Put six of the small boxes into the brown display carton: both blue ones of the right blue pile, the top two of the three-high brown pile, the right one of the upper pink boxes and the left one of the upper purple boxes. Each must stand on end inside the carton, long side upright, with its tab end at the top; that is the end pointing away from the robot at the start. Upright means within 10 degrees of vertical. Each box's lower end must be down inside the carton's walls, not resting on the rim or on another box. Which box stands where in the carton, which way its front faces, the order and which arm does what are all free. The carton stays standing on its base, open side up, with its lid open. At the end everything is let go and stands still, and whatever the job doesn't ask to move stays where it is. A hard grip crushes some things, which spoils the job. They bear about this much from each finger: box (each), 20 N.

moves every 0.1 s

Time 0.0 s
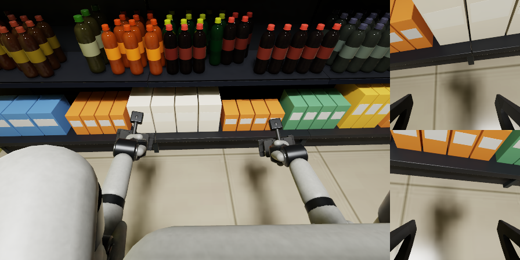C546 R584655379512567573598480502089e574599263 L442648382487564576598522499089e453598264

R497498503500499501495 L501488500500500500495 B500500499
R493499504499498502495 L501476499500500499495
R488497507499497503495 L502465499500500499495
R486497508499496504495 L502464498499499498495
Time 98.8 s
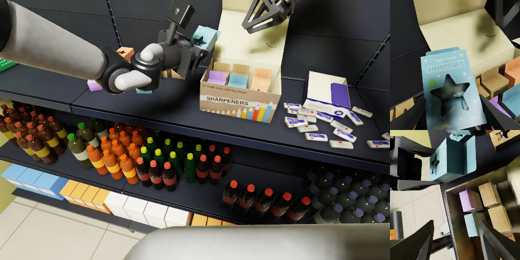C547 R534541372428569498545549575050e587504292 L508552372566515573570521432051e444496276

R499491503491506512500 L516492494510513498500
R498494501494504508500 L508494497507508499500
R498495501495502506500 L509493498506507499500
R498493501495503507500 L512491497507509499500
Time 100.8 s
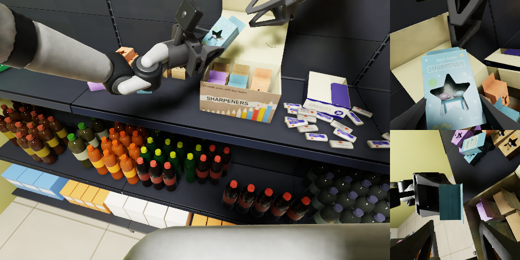C547 R535536375414550497540571558050e583505295 L517547369584500554550536422050e443503282

hold
R498498502499498498500
R497497503498496497500
R495497504499495496500
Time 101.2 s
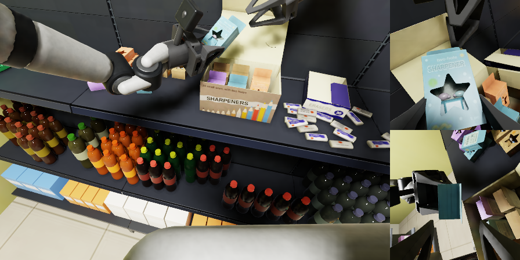C547 R535536375415552493539572558050e579505297 L517547369584500554550536422050e443503282

R493496503499495497500
R489500502500497498500
R486506500
R483510499
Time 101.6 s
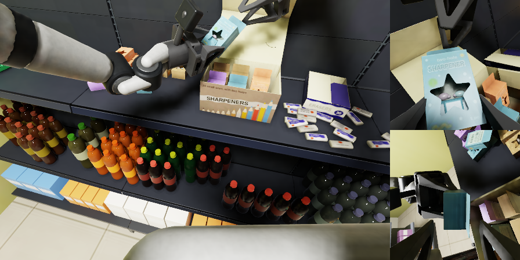C547 R529535375416553490537570560050e574504299 L517547369584500554550536422050e443503282

R483511498
R489513499
R493510499
R495508500
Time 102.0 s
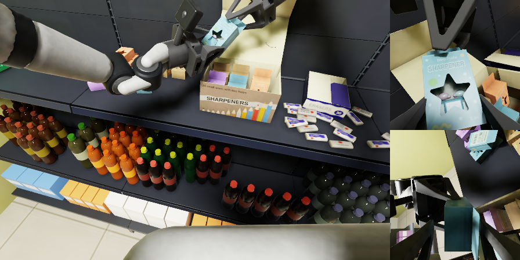C547 R523539374416553490537571560050e575507299 L517547369584500554550536422050e443503282

R495507500
R496507500
R496505499
R498504500499501499495
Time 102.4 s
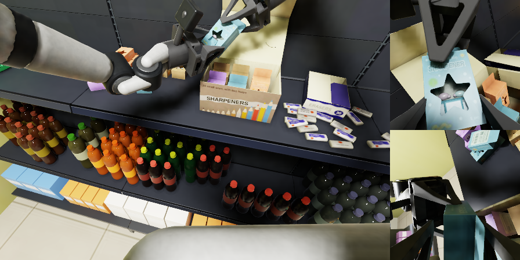C547 R521540374416553489537571560049e576508300 L517547369584500554550536422050e443503282

R498505500499502499495e497497499
R498505500500502499495
R500502502501501499495
R500498502501500499495
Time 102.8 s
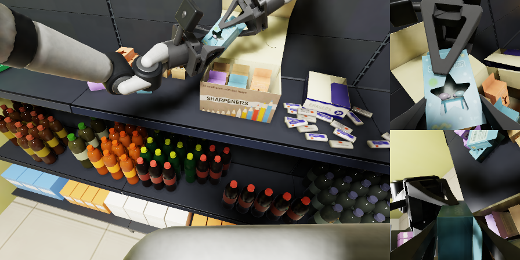C547 R520543373416554490538571559041e576507299 L517547369584500554550536422050e443503282

R501499502501500499495
R501499501500501500495
R501499501500501500495
R501499501500501500495
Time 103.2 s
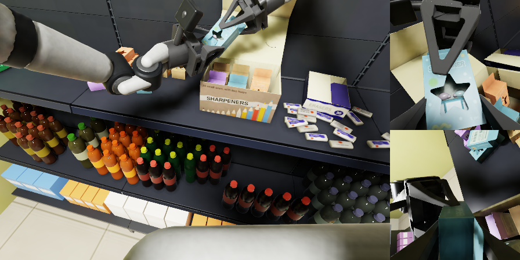C547 R520542374416553490538571559033e575507299 L517547369584500554550536422050e443503282

R501499502501500499495
R501499501500500499495
R501500500500500499495
R501499500500501500495
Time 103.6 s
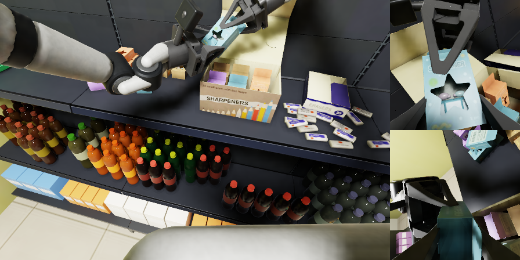C547 R520543374416554490539571559028e575507299 L517547369584500554550536422050e443503282

R500499500500500500495
R500499500500500500495
R500499500500500500508
hold
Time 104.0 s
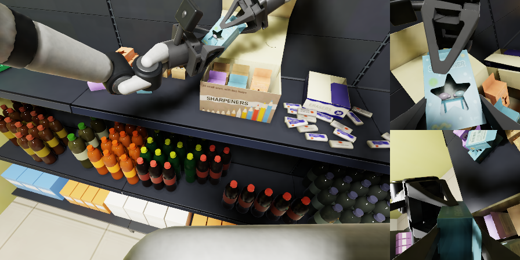C547 R520542374417554490539571559028e575507299 L517547369584499554550536422050e443503282

hold
hold
L500499501500500500515
L500499500500500500515
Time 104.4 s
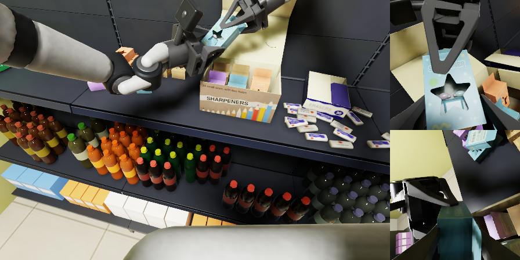C547 R520542374417554490539571559028e575507299 L517547369584500554550536422058e443503282

L500500500500500500509
hold
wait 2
R507492504 L497498498
R514485508 L495497497
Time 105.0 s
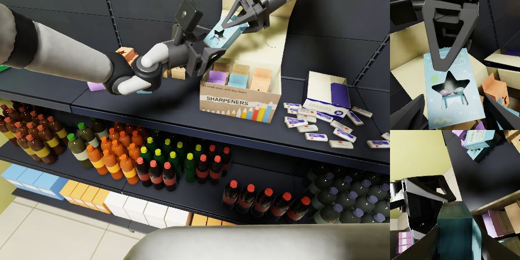C547 R523542375417555490540571558028e575507299 L517547369584499554550536422063e443503282

R519486504504497496500 L492494496
R518490497509493492500 L490494494
R518498490511491488500 L488494493
R522504489512491487500 L487492493
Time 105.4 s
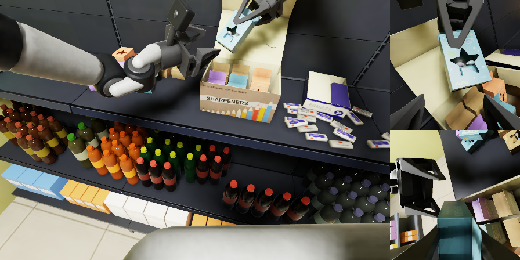C547 R529540373425565489541558570028e577503296 L513546367584499554550536421063e441502279

R523507490512492487500 L484492494
R521507489512493487500 L481492496
R518507488512492487500 L478494499
R517507488513492487500 L476495501
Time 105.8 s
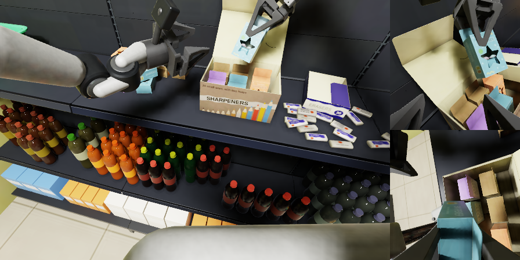C547 R536544369440580494541537583028e586500290 L506545365585499553549536421063e437502275

R518508489513492486500 L475496505
R518508489512492487500 L475497507e488506494
R512503494508495492500 L483499505e490506496
R512503496507497493500 L487501504
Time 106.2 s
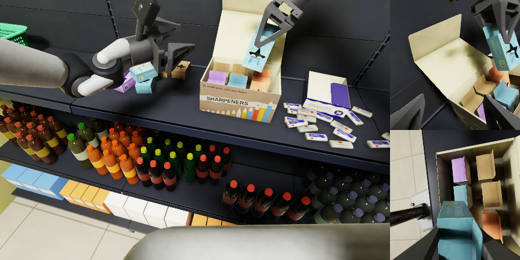C547 R541547364452588500536521591028e592498283 L499544366585499553550537422063e434503273

R512504495508496492500 L488501504
R511505493507495492500 L488500504
R509502497506497494500 L489498504
R508501498505498495500 L492498503
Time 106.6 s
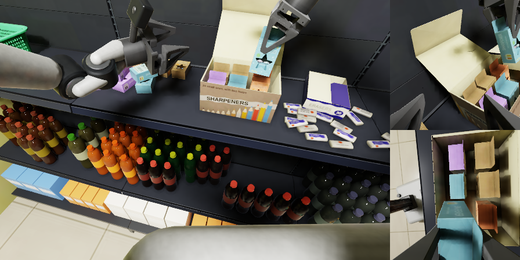C547 R544550362459591504533510594028e595497279 L495545367585500553549537421063e433504273

R507502497505497495500 L492498503
R507502497505497494500 L491498504
R507501498505497495500 L491498504
R507501498505497495500 L492498503
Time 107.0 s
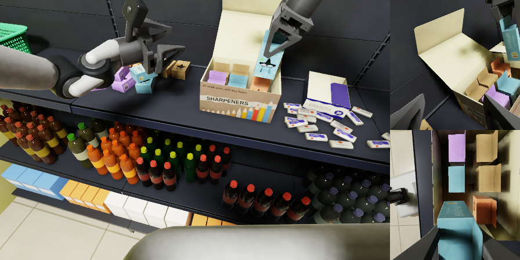C547 R546551361465593508529503596028e596496277 L493545368585500553549537421063e432505272

R505500499503498497500 L495497502
R503499500 L496497502
R501498501 L498497501
R502498501 L498497501
R502498501 L498497501
R501499501 L499498501
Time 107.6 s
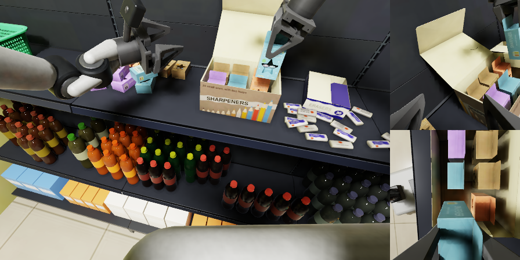C547 R547551360466594509528501596028e597496276 L492545368585500553550536421063e432505272

L499498501
L499498501
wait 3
R500509500501501499500
R499519500502501499500
R499531498
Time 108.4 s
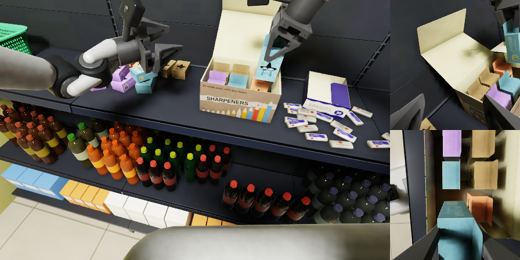C547 R547555361469594513529496596028e597497276 L492545368585500553550536421063e432505272

R500538498
R500533498
R498531498
R496533498
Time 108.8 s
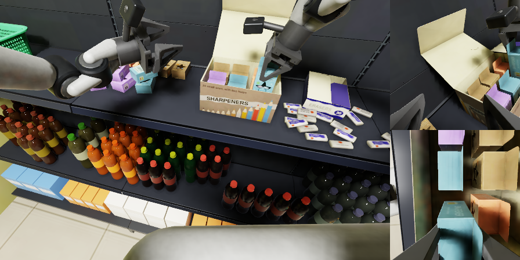C547 R548568362469594513529496596028e599502279 L492545368585500553550536421063e432505272

R496525498
R496525497
R494523499
R493519499
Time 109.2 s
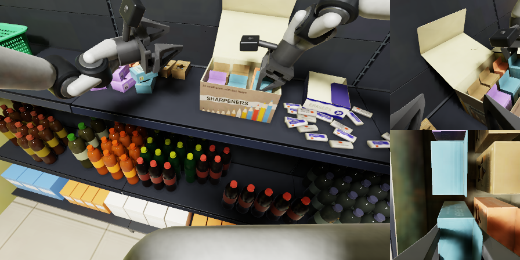C547 R547578362469594513530497595028e600505281 L492545368585500553550536421063e432505272

R496516498
R497509498
R497504499
R498501499499500500517
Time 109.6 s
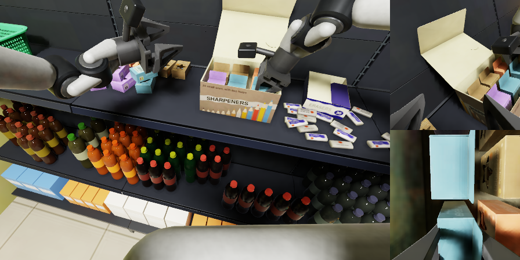C547 R547581361468594512529497596031e600507282 L492545368585500553550536421063e432505272

R498501499499500500517
R498501499499500500511e502504502
Re503504501
hold
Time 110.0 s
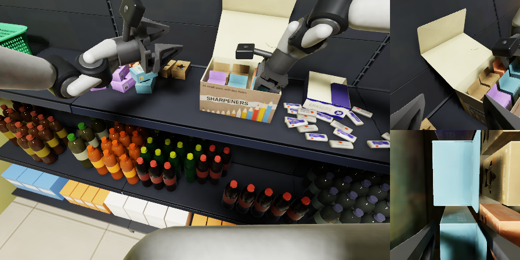C547 R546582361468594512529498596044e600508283 L492545368585500553550536421063e432505272

R502499499
R501498500
R501488500
R500477499
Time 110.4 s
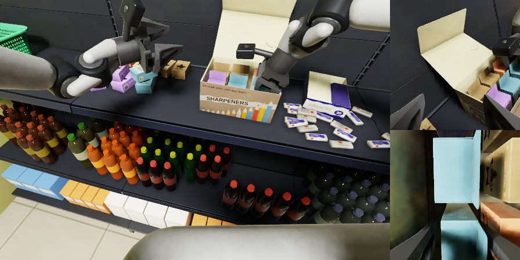C547 R546581361468594510529499596044e600507282 L492545368585500553550536421063e432505272

R500466500
R498458502
R498463501
R499464500
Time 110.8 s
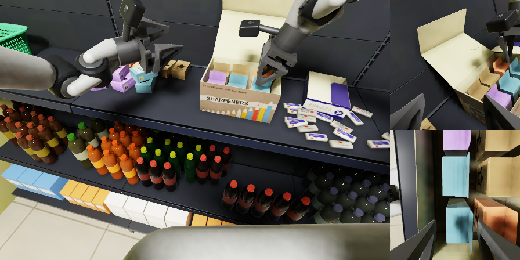C547 R546567360468594511529499596044e599502279 L492545368585500553550536421063e432505272

R501464499
R500464499
R500470500
R500478497
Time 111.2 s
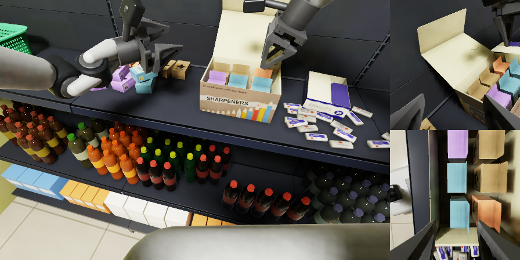C547 R545556360468594511529499596044e598498277 L492545368585500553550536421063e432505272

R499482495
R499485494
R497486494
R497489495
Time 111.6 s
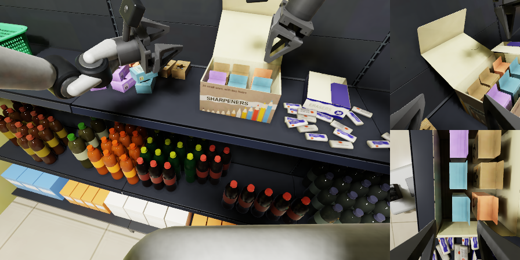C547 R546551358469594512529498596044e598496275 L492545368585500553550536421063e432505272

R497490495e503499498
R496490495
R497491496
R500494496
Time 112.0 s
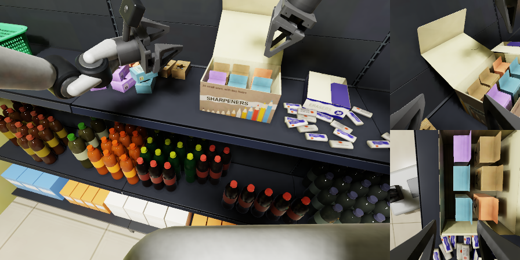C547 R545548357468594512529498596044e598495274 L492545368585500553550536421063e432505272

R500495497
R499496498
R499498499
R499499499
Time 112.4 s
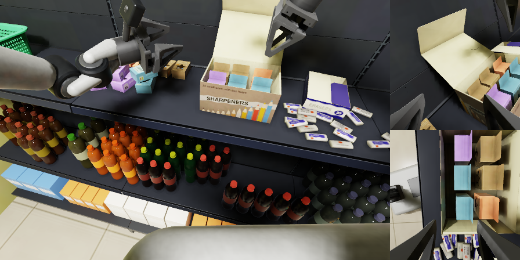C547 R545547357468594512529498596044e598495274 L492545368585500553550536421063e432505272

R499498499
R499498499
hold
hold
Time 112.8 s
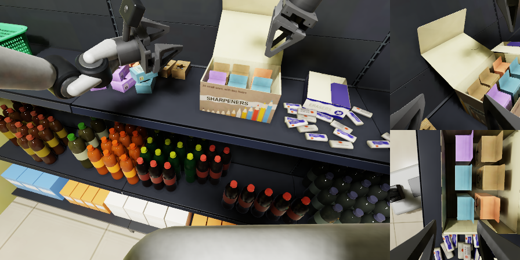C547 R545547356468594511529499596044e598495274 L492545368585500553550536421063e432505272

hold
hold
hold
hold
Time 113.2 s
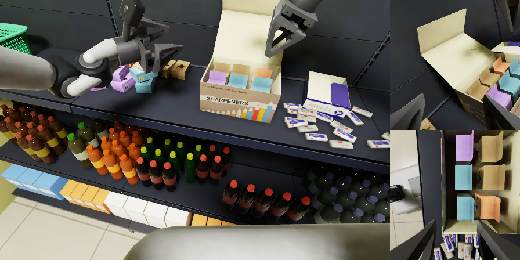C547 R545547356468594511529499596044e598495274 L492545368585500553550536421063e432505272

hold
hold
hold
hold
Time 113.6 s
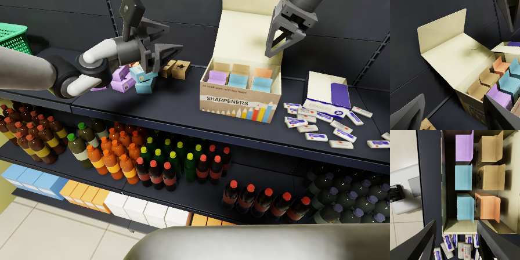C547 R545547356468594511529499596044e598495274 L492545368585500553550536421063e432505272

done
